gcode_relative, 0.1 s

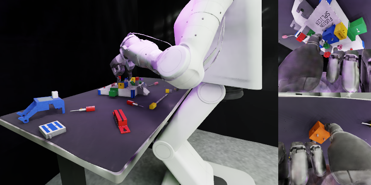R 210 -381 32, -10 9 -99, -76 64 14, 39, tips -41 -71 201, -39 -118 200, -18 -75 99, 1 -78 90, 19 -87 80. L 451 96 101, 6 -25 -97, 98 21 0, 53, tips -49 66 200, -48 129 200, -17 75 101, 3 76 93, 21 82 84. Camera -30 775 243, 47 -85 -26, -88 -48 0

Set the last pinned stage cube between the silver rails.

T1 G91 G1 X0.2 Y-0.3 Z6.3 A0.0 B0.0 C0.0 S27.6
T2 G91 G1 X0.0 Y0.0 Z0.0 A0.0 B0.0 C0.0 S55.0
